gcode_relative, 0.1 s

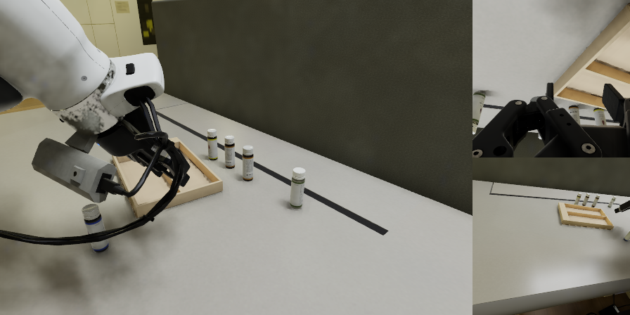R 574 -106 88, 54 16 -83, -26 97 2, 55. Camera 385 -513 334, 57 69 -44, 77 -64 -1

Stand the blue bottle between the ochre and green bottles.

G91 G1 X-13.2 Y0.6 Z0.8 A-0.3 B1.3 C-0.9 S56.1
